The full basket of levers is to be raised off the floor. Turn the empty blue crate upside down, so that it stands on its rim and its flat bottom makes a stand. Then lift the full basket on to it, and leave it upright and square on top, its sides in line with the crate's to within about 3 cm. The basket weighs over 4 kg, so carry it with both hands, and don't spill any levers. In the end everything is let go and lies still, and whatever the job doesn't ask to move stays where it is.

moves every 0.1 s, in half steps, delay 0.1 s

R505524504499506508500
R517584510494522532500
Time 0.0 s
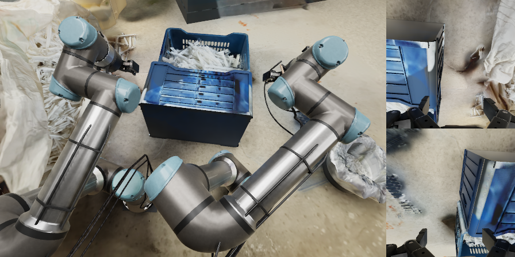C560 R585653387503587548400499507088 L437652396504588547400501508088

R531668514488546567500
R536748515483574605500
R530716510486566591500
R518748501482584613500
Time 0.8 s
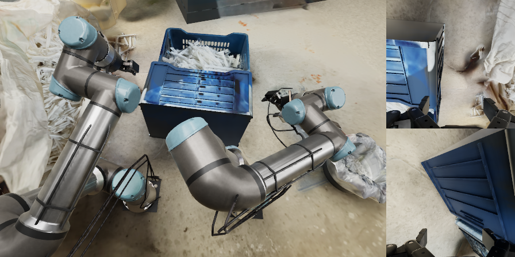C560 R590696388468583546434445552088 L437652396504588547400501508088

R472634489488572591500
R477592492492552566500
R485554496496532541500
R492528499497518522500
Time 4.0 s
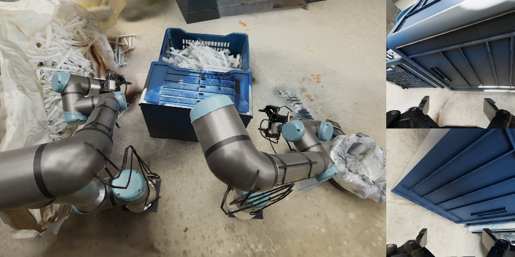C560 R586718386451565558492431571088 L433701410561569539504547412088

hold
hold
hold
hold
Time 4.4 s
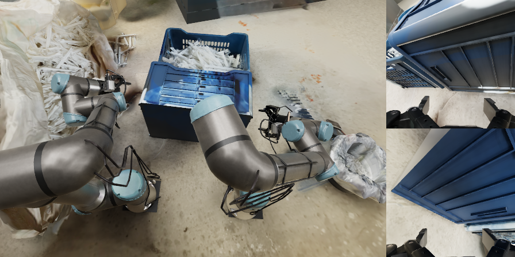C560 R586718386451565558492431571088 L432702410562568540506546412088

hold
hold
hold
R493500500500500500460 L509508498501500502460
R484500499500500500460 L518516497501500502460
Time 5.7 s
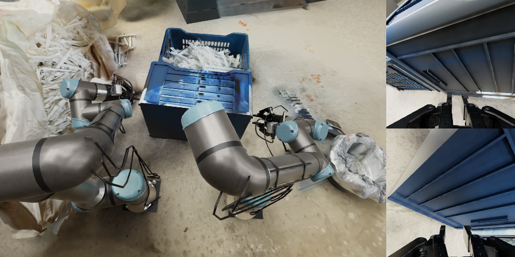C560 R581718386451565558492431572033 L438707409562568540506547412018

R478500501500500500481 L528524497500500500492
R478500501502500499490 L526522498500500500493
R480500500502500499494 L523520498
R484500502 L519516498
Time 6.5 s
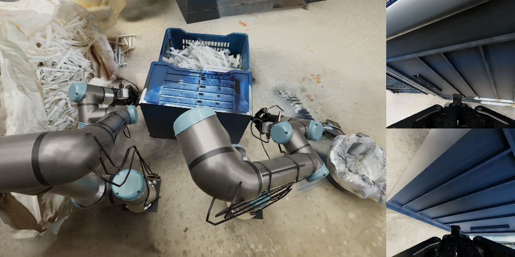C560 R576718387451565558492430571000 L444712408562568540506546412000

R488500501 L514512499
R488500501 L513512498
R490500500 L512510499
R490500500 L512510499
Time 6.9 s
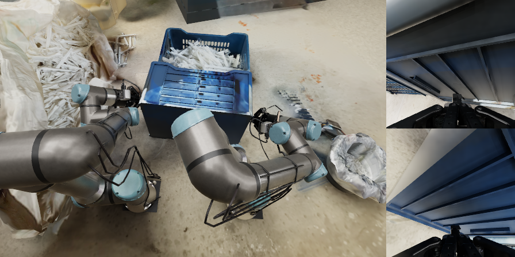C560 R575718387451565558492430571000 L446713408562568540506546412000

R491500502 L509508498
R493500500 L509508498
R493500500 L507506500
R493500500 L507506500
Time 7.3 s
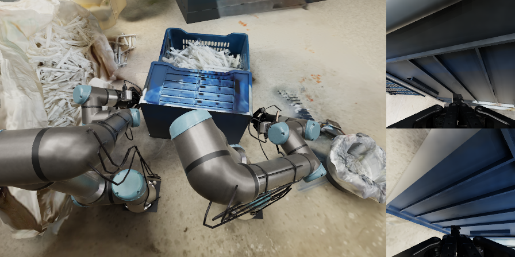C560 R574718387451565558492430571000 L447714407562568540506546412000

R496500501 L507506500
R494500502 L507504500
R493500500 L507504500
R493500500 L507502500
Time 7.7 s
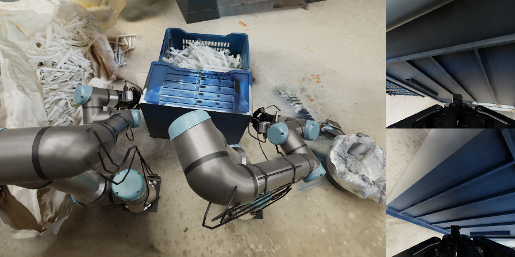C560 R573718387451565558492430571000 L448715407562568540506546412000

R493500500 L507502500
R493500500 L507500500
R491500502 L509500498
R493500500 L507500500
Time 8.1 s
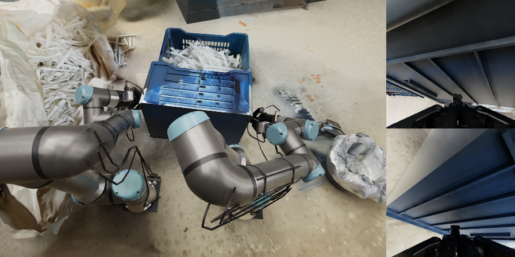C560 R573718387451565558492430571000 L449715407562568540506546412000

R493500500 L506500498
R494500499 L504498499
L504498499
L504498499
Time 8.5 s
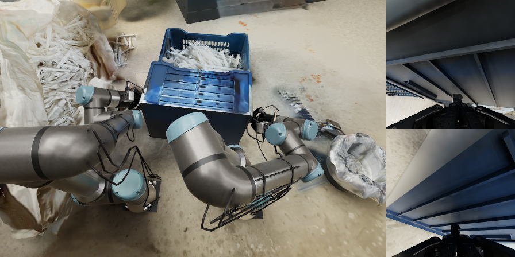C560 R572718387451565558492430571000 L449715407561568540506546412000

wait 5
R497502500 L504498499
L504498499
R496502501 L504498499
R496502501 L504498499
R496502501 L504498499
R497502500 L504498499
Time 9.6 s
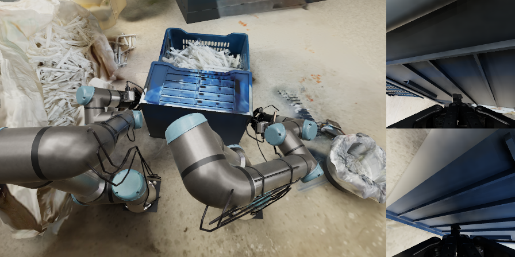C560 R572718387452565558492430571000 L449715407561568540506546412000

R497500500 L504498499
L504498499
L504498499
R497500500 L504498499
R497500500 L504498499
R494500499 L506498498
R494500499 L506496498
R494496499 L507490500
R496490501 L507486500
R496480501 L507474500
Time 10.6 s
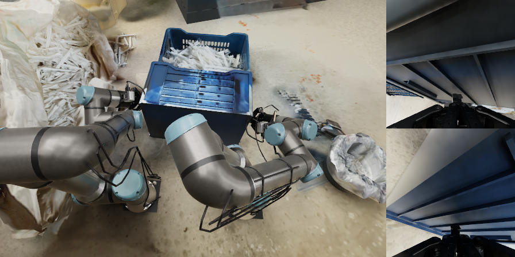C560 R572718387452565558492430571000 L449715407561568540507546412000

R497468500 L507462500
R496450498490500503500 L507446500492502499500
R495436496481500504500 L508434497483502500500
R494426492469498506500 L506426491471502502500
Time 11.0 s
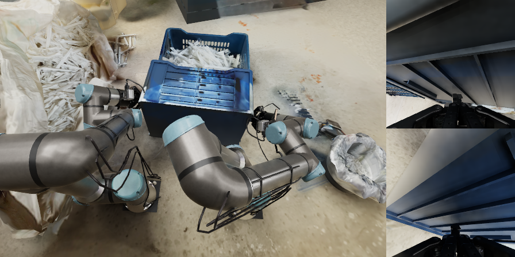C560 R572714387452566558492431572000 L449712407561569539507545411000

R492420486459498506500 L504420485461502504500
R490418480453498508500 L500418477454500505500
R488416477448498507500 L497416470449500506500
R484414472446498508500 L494416462446498505500
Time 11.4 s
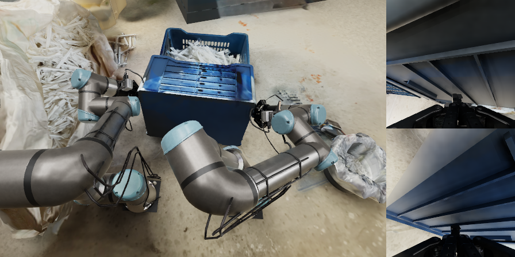C560 R571705386450573547493443582000 L449703406559575529506531405000

R483414470443496508500 L490416457446498505500
R480416470443496508500 L488420454446498505500
R477418470443496508500 L487422452446498505500
R476424471445496506500 L484428455445498504500
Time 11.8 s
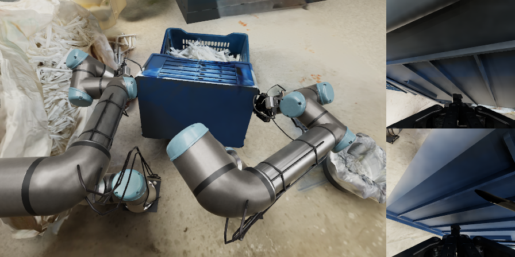C560 R570695382447580528493463592000 L447694401557581512507510401000

R475430474445496506500 L482434456445496504500
R474438479445496506500 L482444463445498504500
R475446484445498506500 L483452470445498504500
R474458489443498508500 L483464478444498505500
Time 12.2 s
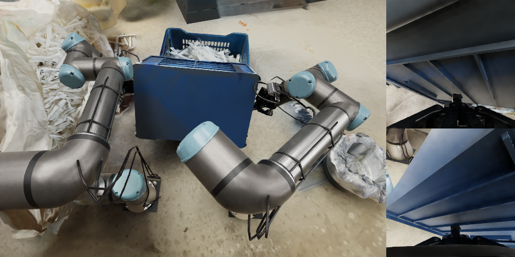C560 R567687379445583509492485599000 L444687396555583493508487401000

R475468494443498508500 L485476484444498505500
R476486495443498508500 L487492490444498505500
R478500497445500506500 L488508491444500502500
R482516496449500506500 L492522493450500503500
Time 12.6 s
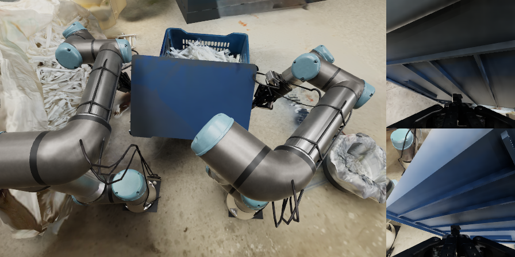C560 R565683378443581489492508599000 L442684394553581474509464407000

R485528496455500504500 L495530494456500501500
R488534497461500504500 L498536494461500502500
R490534497468500504500 L501536494468500501500
R490536497471500504500 L502538496471500502500
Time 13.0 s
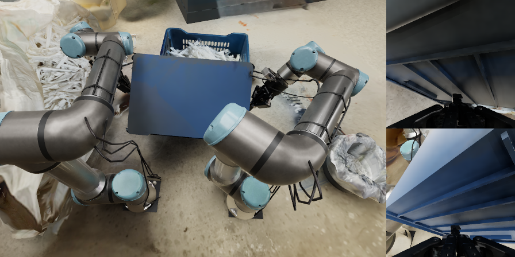C560 R564686378442577473492527596000 L441688393552575459510447416000

R493538498475500504500 L504540495476500501500
R495540496475500504500 L504542495476500501500
R495542496475500504500 L505542494476500501500
R495542496477500502500 L505542494478500501500
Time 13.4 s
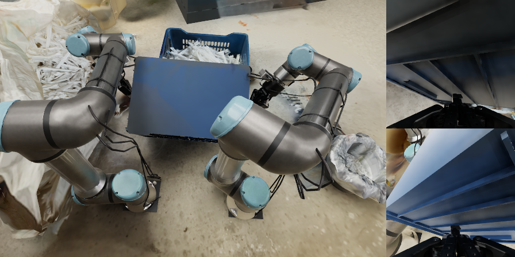C560 R563690377441573465491537592000 L440693393552570451511438422000

R495542496478500504500 L505542494478500501500
R495542496478500504500 L505544494478500501500
R495544496478500504500 L505544494478500501500
R495544496478500504500 L505546494478500501500
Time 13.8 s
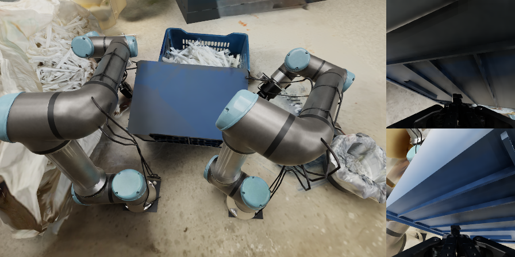C560 R563695377441569459491545589000 L440698392551566445511432428000

R495544496480500503500 L505544494478500501500
R495538496482500503500 L506538495483500500500
R495534496482500503500 L506534495483500500500
R496532498484500502500 L506532495483500500500
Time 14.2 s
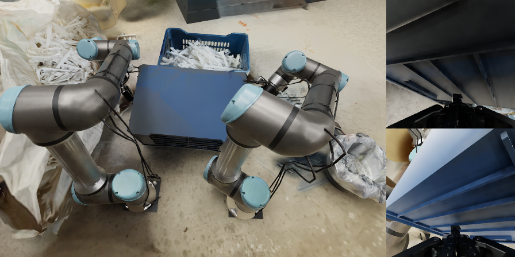C560 R563700376440565453490553585000 L440704391550562440512426434000

R496530498484500502500 L506530495483500500500
R496528498484500502500 L506528495484500499500
R496526498487500502500 L505526496486500501500
R494524499487500502500 L506522498487500500500
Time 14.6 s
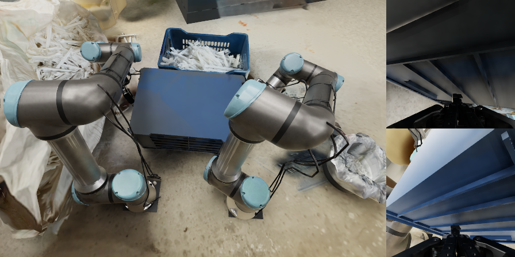C560 R563704376440561449490558581000 L440708391550558436512422439000

R494522499490500503500 L506520498488500501500
R494520499490500503500 L506518498490500500500
R494516499491500502500 L506514498492500499500
R496514501491500502500 L504512499492500499500
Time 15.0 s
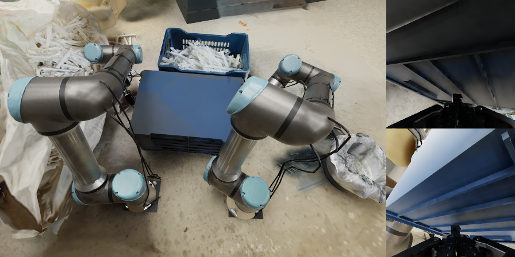C560 R563707376440559446490561578000 L440711390550555433512419443000

R496514501491502502500 L506510501493500500500
R496512501491502502500 L506510501493500500500
R496512501492502503500 L506508501493500500500
R496510501492500503500 L506508501493500500500
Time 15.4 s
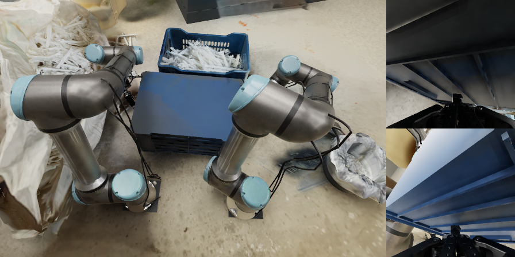C560 R563708376439557444490564576000 L440713390550553431513417445000

R496508501494500502500 L507508500493500500500
R496508501494500502500 L507506500494500499500
R496506501494500502500 L507506500494500499500
R496506501494500502500 L506506501
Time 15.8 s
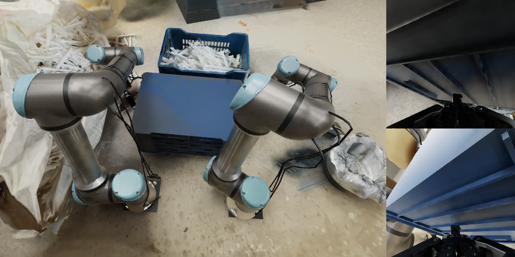C560 R563710376439555443490566574000 L440714390549552430513416447000

R496506501494500502500 L506504501494500499500
R496506501494500502500 L506504501494500499500
R496506501494500502500 L506504501494500499500
R496506501 L506506501494500499500
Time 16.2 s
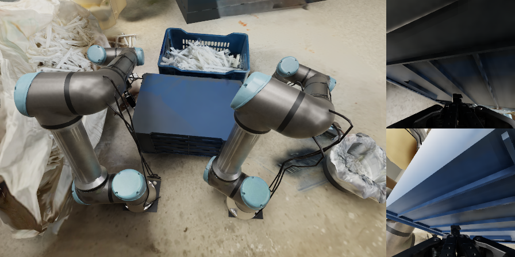C560 R563711376439554442489567573000 L440715390549550429513415449000

R496506501494500502500 L506506501494498499500
R496506501 L506506501494498499500
R496506501 L506504501
R496504501 L506502501
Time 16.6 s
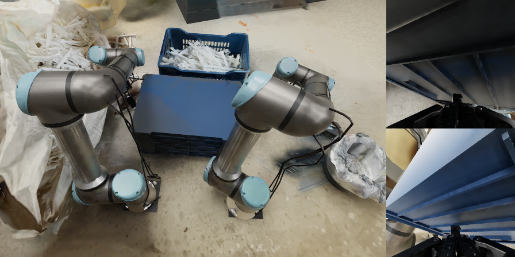C560 R563711376439552441489569572000 L440716390549549428513414451000

R496502501 L506500501
R496502501 L506498501
R496502501 L506498501
R496500501 L506498501
R496500501 L506498501
R496500501 L506498501
R496500501 L506498501
R496504505 L506500505
R497508510 L507504510
R498510514 L508508514
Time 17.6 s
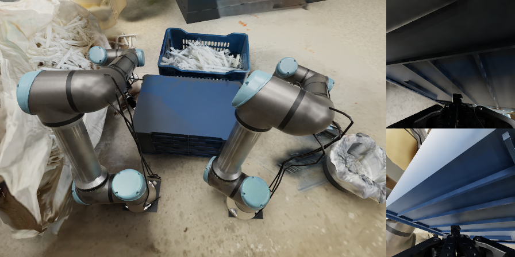C560 R563712376439552440489569571000 L440717390550548428513413452000

R498510514 L508508517
R498510514 L508508517
R498510514 L506508515
R498510514 L508508514
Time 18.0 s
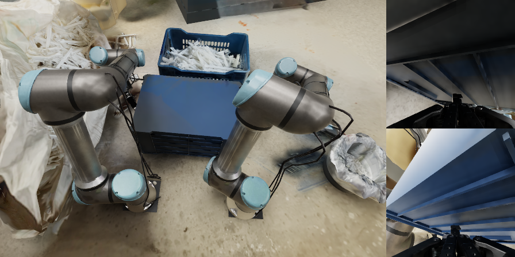C560 R563713377439552440489569571000 L440718391550548428513413452000

R498510514 L507506512
R498510514 L507506512
R497508512 L506504511
R497506510 L507504510
